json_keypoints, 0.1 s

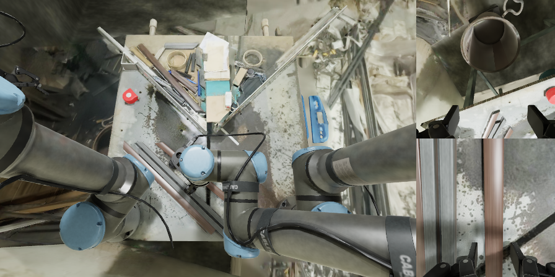R 137 20 25, 0 0 -100, 77 -63 0, 46. L 360 554 170, -20 -37 -91, 88 -47 0, 88. Camera 69 -7 744, 29 1 -96, 0 -100 -1
{"right": {"points": [137.1, 19.4, 144.9, 111.4, 40.5, 24.9, 162.4, -1.4, 24.8]}, "left": {"points": [383.9, 598.2, 279.3, 407.5, 528.4, 170.4, 312.7, 579.2, 170.4]}}

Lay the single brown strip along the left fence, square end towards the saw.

{"right": {"points": [137.2, 18.5, 135.3, 111.4, 39.3, 15.4, 161.9, -2.2, 15.2]}, "left": {"points": [383.9, 598.2, 279.3, 407.4, 528.5, 170.4, 312.8, 579.1, 170.4]}}
